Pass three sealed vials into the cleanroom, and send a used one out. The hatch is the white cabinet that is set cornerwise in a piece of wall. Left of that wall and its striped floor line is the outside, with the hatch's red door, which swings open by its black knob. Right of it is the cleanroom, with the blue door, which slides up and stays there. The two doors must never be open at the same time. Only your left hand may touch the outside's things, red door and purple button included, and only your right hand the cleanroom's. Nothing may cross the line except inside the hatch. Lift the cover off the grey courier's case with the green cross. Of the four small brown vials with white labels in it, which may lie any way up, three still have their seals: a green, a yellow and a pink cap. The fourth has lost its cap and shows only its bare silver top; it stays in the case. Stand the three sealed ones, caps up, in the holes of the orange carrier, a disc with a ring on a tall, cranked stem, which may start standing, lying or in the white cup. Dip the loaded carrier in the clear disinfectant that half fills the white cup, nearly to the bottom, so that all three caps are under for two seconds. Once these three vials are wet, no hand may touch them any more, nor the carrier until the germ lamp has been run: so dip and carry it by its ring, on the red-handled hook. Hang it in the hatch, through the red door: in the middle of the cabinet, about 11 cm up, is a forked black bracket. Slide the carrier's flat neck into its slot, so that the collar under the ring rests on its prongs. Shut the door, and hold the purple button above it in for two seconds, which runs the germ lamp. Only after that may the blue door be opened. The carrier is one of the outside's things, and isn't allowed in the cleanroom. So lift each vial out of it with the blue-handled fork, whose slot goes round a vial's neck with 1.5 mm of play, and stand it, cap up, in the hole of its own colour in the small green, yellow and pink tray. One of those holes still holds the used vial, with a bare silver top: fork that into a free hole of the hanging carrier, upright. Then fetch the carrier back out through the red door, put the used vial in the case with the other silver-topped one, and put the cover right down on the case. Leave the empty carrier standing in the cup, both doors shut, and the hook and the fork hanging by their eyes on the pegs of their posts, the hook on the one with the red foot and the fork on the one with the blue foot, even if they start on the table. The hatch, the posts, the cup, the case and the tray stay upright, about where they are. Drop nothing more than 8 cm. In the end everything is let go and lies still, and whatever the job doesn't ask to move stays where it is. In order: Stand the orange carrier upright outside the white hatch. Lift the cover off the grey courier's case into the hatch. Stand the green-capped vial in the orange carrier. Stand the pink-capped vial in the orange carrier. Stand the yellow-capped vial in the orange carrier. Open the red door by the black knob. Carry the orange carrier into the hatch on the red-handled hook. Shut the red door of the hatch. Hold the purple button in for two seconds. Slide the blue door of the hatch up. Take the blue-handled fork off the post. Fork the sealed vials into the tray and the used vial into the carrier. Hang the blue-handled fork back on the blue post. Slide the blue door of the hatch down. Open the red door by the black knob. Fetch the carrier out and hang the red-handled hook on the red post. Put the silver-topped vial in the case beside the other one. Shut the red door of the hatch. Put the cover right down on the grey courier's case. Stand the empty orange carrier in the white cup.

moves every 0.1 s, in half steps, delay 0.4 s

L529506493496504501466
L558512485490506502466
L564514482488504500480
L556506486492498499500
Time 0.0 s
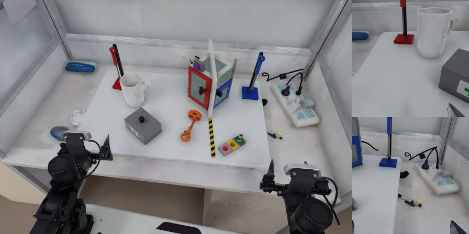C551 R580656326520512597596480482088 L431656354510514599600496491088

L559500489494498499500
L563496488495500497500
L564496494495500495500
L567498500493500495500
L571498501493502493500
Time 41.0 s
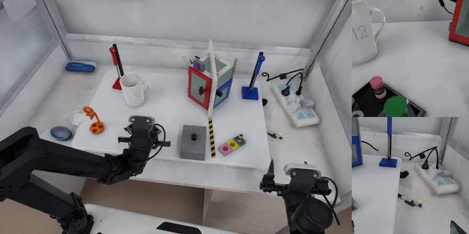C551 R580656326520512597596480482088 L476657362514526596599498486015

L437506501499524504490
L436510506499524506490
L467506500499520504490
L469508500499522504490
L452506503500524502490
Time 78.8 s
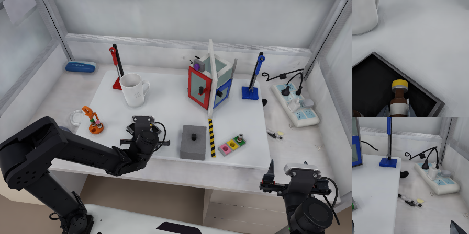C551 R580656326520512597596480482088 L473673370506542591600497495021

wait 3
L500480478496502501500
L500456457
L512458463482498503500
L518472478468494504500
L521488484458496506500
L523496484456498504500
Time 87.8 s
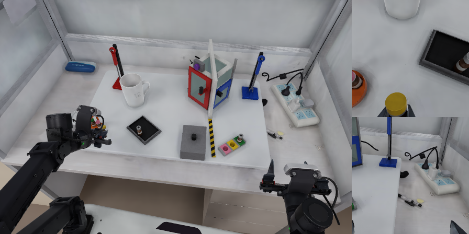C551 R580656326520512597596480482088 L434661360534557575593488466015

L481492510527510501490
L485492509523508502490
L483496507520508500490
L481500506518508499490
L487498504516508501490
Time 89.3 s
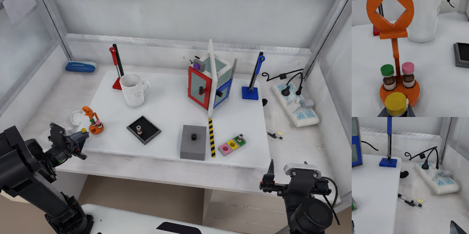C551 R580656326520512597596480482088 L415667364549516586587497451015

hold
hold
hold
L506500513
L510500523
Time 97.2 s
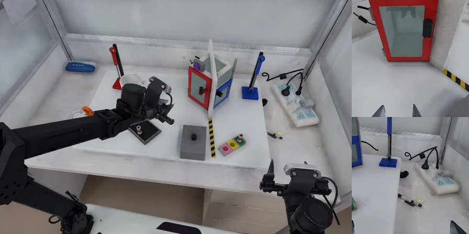C551 R580656326520512597596480482088 L493644377562541567574499432024

L533486514497500505500
L531486515
L531486513498502502500
L525490512
L518490511498500502500
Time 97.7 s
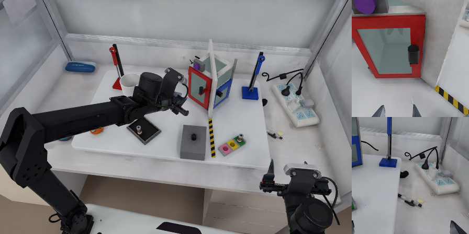C551 R580656326520512597596480482088 L505641382563545564572499430024

L516490507
L513490506498500502500
L513490506
L513490506
L513490506500502500500
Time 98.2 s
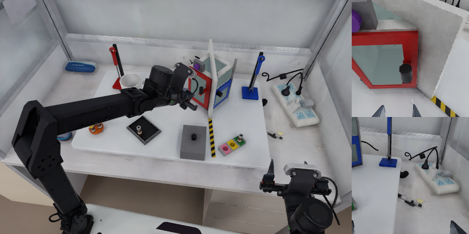C551 R580656326520512597596480482088 L511640385563547562571498429024

L509490504
L503492504
L500492500
L500494500
L500492500
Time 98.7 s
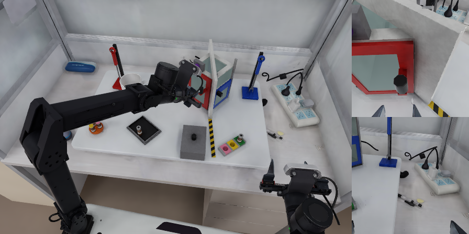C551 R580656326520512597596480482088 L514639386563548561570498429024

L500492500
L500492500
L500494500
L500496500
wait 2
L510506510500498500508
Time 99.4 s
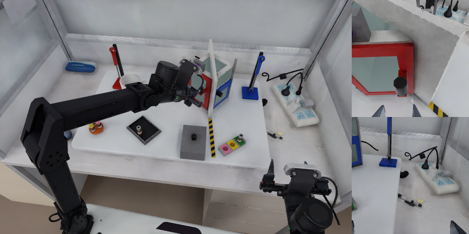C551 R580656326520512597596480482088 L514638386563548561570498429024

L520516519500500502508
L520522519500500502505
L515522518
L515512518
L515508516
L510508512
L510510510
L510510512
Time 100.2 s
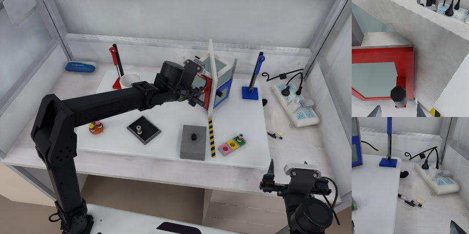C551 R580656326520512597596480482088 L517641389563549560570498429031

L512510512
L510508510
L507504507
L503502506
L503502504
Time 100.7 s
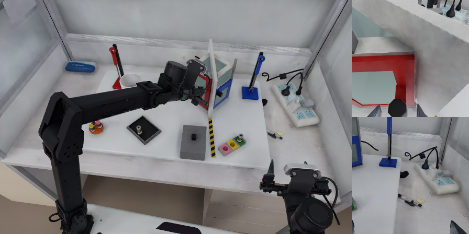C551 R580656326520512597596480482088 L520643392563549561570498429031

L503504504
L503504504
L503504504
hold
hold
hold
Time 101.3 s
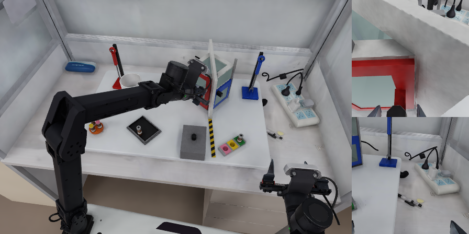C551 R580656326520512597596480482088 L521644392563548561570498429031

L500500500500500500468
L500500500500500500468
L500500500500500500482
L500500500500500500486
L500500500498500500486
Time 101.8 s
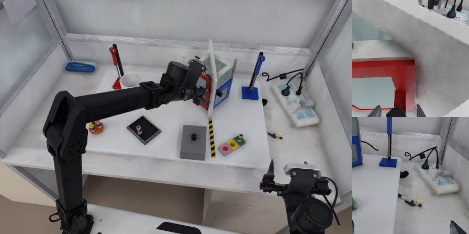C551 R580656326520512597596480482088 L521644393563548561570498429025

L500500500500500500486
hold
hold
hold
hold
L476500490500510500490
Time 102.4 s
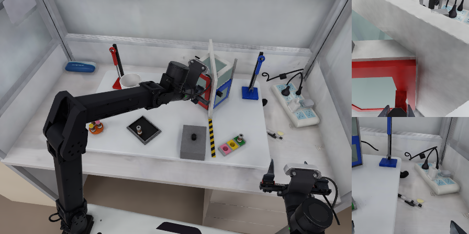C551 R580656326520512597596480482088 L521644393563548561570499429015

L452502482500522500490
L439504479498532502490
L436502485498534502490
L436504495498534502490
L433504502498532502490
L433504512498530502490
L437502520498530502490
L446502528500532502490
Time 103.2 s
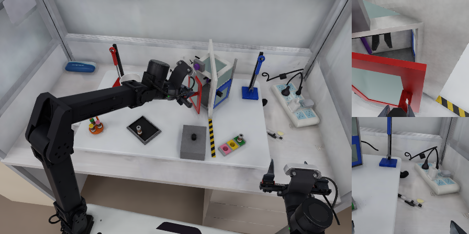C551 R580656326520512597596480482088 L510644390574548548555499417015

L449502534500530502490
L469500522500518502490
L480500522500518502490
L485500517498524500490
L480500526500522500490
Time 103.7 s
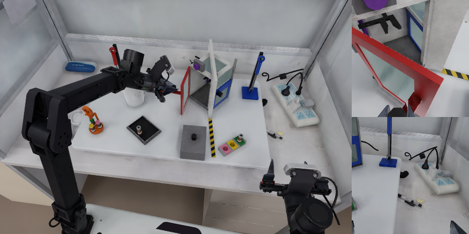C551 R580656326520512597596480482088 L494644396583548528533499406015

L491500508500516498490
L496500503500514498490
L497500507498514500490
L496498511498512500490
L499500504498512498490
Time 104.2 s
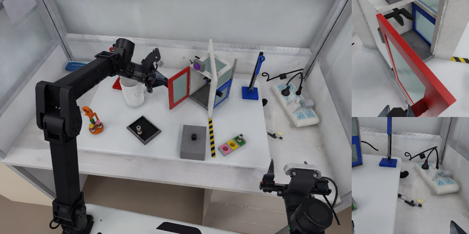C551 R580656326520512597596480482088 L487644404585549518522499402015

L500498502498512498490
L501498504498512498490
L501498504498512498490
L500498498498510498490
L502498491498506498490
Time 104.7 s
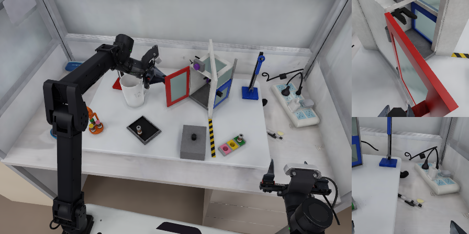C551 R580656326520512597596480482088 L486644408586549512515499401015

L502498489
L502498491
L502498491
L502498491
L502498491
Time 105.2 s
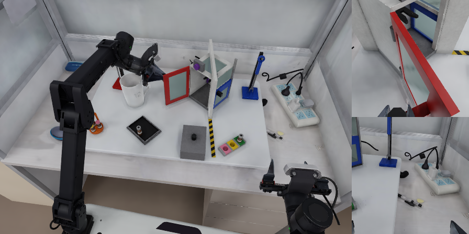C551 R580656326520512597596480482088 L485644411587549508510499401015

L503498493
L501500494
L501498496
L501498496
hold
hold
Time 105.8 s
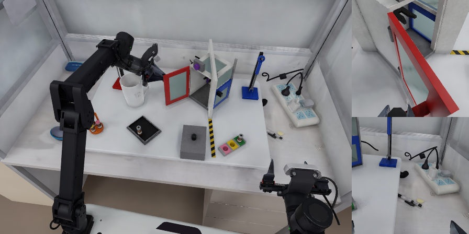C551 R580656326520512597596480482088 L485644410587549508509499400015

L502500498500500498516
L502500498500500498516
L500498502500500500513
L497496507
L495500505
L494508503
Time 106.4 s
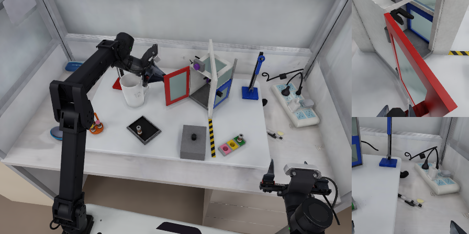C551 R580656326520512597596480482088 L486644409588548506508497400028

L497506505
L497504505
L498502502
L472488501
L447472498498496502500
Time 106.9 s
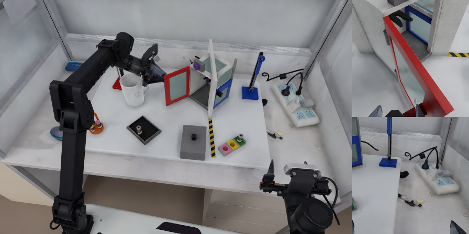C551 R580656326520512597596480482088 L486643409588548506508498400030

L446472494486486501500
L458474491475476498500
L476476490469472500500
L483482495469470500500
L479488498468468502500
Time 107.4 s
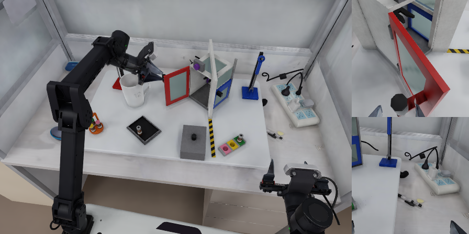C551 R580656326520512597596480482088 L480641410587549508511497401030

L477488498468468502500
L477486498470468501500
L477486496467468500500
L479488498467466500500
L479490496467466500500
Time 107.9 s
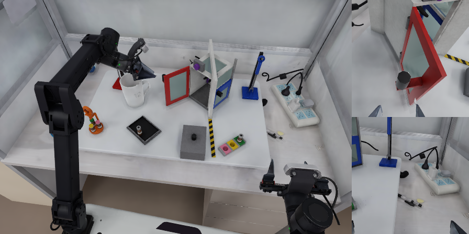C551 R580656326520512597596480482088 L475638408584552515532474409030

L479488496469466500500
L477486496469466500500
L477486496471466499500
L479488496469466498500
L479488496471464497500
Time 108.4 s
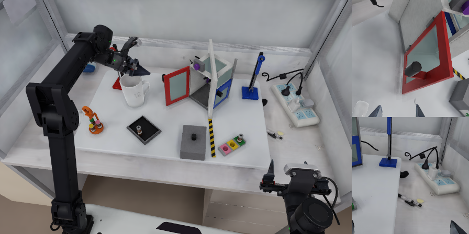C551 R580656326520512597596480482088 L470635408579558522553454429030

L477490496471464497500
L477486498473464495500
L479488498473464495500
L479488498475464494500
L477488498475462494500
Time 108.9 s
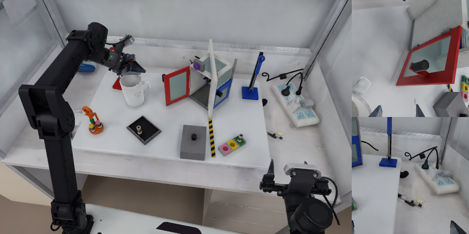C551 R580656326520512597596480482088 L466632407572563528569439462030

L477486498477462494500
L478488500477462494500
L478490502477462494500
L478490502477462494500
L478492502477462494500
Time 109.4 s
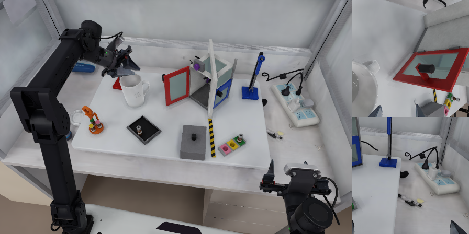C551 R580656326520512597596480482088 L462630407567567533572432493030

L478492502476462492500
L480496504478460490500
L480498504478460490500
L481496510480460491500
L482498511482460489500
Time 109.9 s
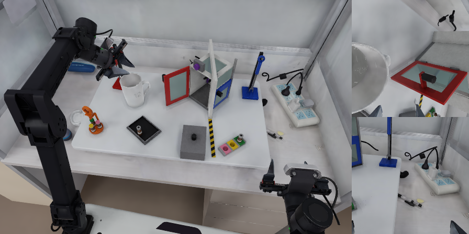C551 R580656326520512597596480482088 L457628408559571539565430530030

L482500513482460489500
L482500515484460489500
L481502518484460489500
L483502517485458486500
L483504517485458486500
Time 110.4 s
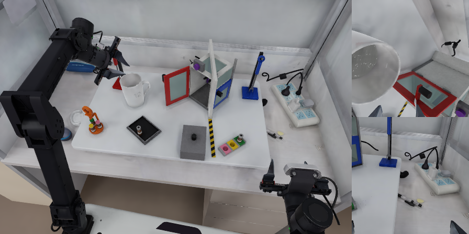C551 R580656326520512597596480482088 L454628410553574542548433557030

L483502519485458486500
L483502519485460486500
L483504517485460486500
L483508517483458487500
L481508518483458487500
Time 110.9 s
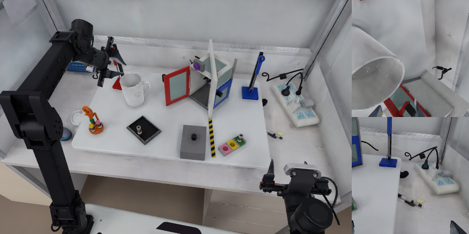C551 R580656326520512597596480482088 L450630415545576547518440578030

L481508520485458486500
L481508520487458484500
L484508521489458484500
L483510519489458484500
L481510520489458482500
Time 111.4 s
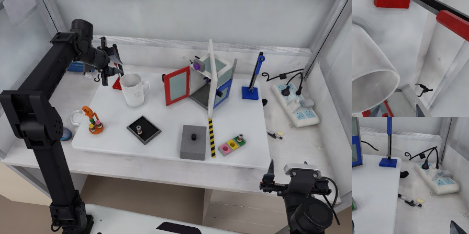C551 R580656326520512597596480482088 L446632419538578550487451586030

L481510520489458482500
L483512519490458481500
L483512519490458481500
L481510520492458481500
L481506520494458481500
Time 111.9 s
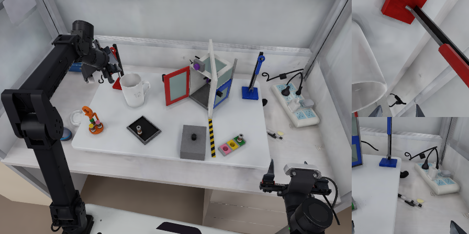C551 R580656326520512597596480482088 L442633423532578554455463581030

L483508519492458481500
L483508519492458479500
L481510518494458479500
L481508520494458481500
L483506517495460483500
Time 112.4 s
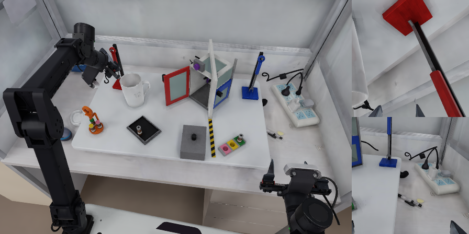C551 R580656326520512597596480482088 L438636426526578557430475566030

L484506515495464483500
L486502515497470486500
L488502514496472487500
L488502514496470487500
L490504512496472487500
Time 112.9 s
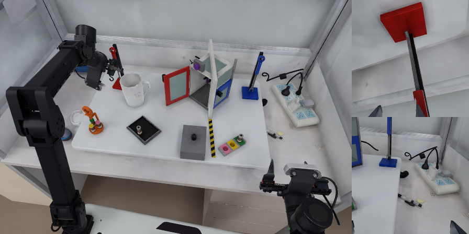C551 R580656326520512597596480482088 L433639429519578559409492540030

L493504505497484492500
L496500503500492498500
hold
hold
hold
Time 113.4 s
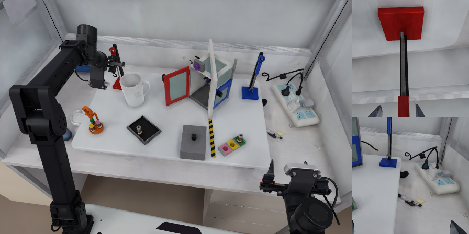C551 R580656326520512597596480482088 L431640432515579560403501523030

hold
L503502516502496500500
L505504526502494500500
L507508529502494500500
L504508524
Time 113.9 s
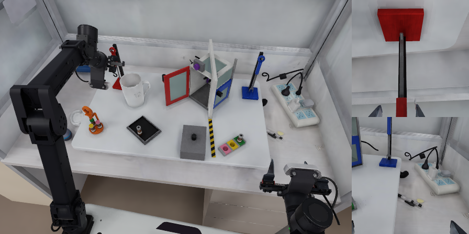C551 R580656326520512597596480482088 L430640432514579560402501521030

L503504514500496500500
L502502512
L502504512
L503508514
L503510514
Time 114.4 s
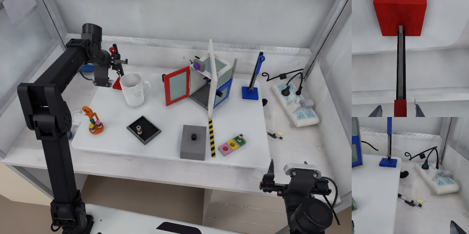C551 R580656326520512597596480482088 L432641437513578561402502518030

L504508511
L503506506
L500504500
hold
hold
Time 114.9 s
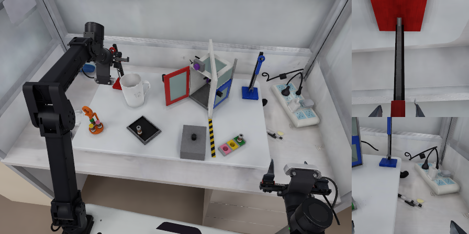C551 R580656326520512597596480482088 L432642440512578562402502518030

hold
L498502498500498500470
L498502498500498500470
L500502500500500500484
L500500500500500500489
L500500498500500500489
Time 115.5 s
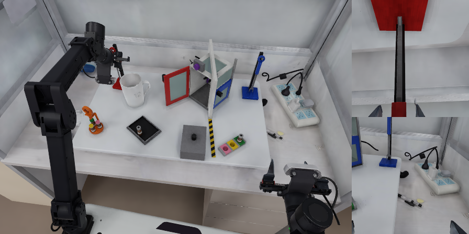C551 R580656326520512597596480482088 L432642440512578561402502517023

L500500498500500500489
hold
hold
hold
hold
L499496496
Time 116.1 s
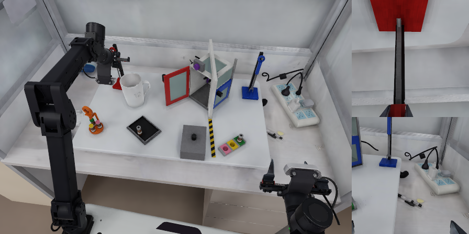C551 R580656326520512597596480482088 L432643441512578562401502517012

L499494494
L495492485
L494492479
L494490477
L494490479
L493476473503508508490
L492462469506516513490
L490460469508526521490
